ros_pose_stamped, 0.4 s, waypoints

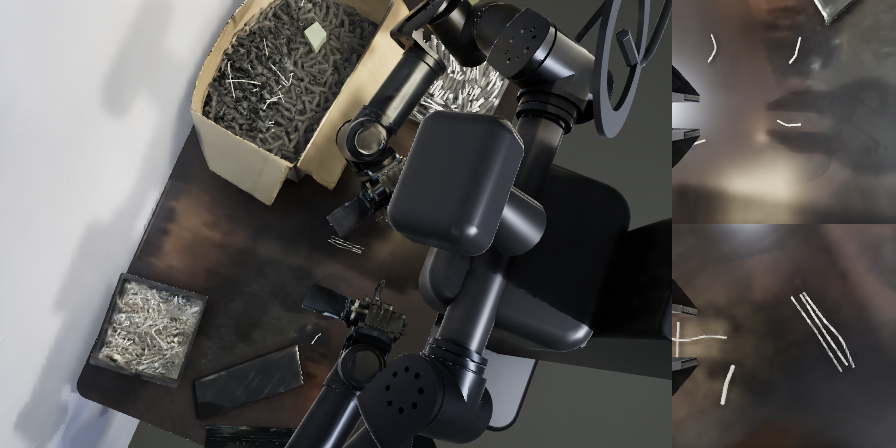R 146 -80 43, -9 3 -100, 84 -54 -9, 32. L 97 155 84, 1 0 -100, 2 -100 0, 21. Camera 151 194 1356, 6 -15 -99, -93 -38 0
right_pose: {position: {x: 0.1464, y: -0.0795, z: 0.0428}, orientation: {x: -0.876, y: -0.480, z: 0.030, w: 0.034}}
right_gripper: {position: 0.0317}
left_pose: {position: {x: 0.0972, y: 0.1545, z: 0.0842}, orientation: {x: -1.000, y: -0.008, z: -0.003, w: 0.001}}
left_gripper: {position: 0.0207}

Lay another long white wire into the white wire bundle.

right_pose: {position: {x: 0.1467, y: -0.0792, z: 0.0340}, orientation: {x: -0.853, y: -0.522, z: 0.003, w: 0.007}}
right_gripper: {position: 0.0303}
left_pose: {position: {x: 0.0974, y: 0.1547, z: 0.0842}, orientation: {x: -1.000, y: -0.008, z: -0.002, w: 0.001}}
left_gripper: {position: 0.0217}
